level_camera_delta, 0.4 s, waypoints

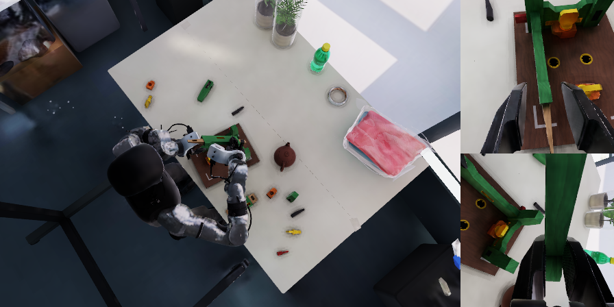R 1 1050 326, -11 60 79, 29 -74 60, 14. L -116 1169 347, 70 64 31, 38 3 -92, 33. Camera 1257, -1 97 26, 100 1 0

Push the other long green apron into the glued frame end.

R496525476457473463486 L509531499493491508499
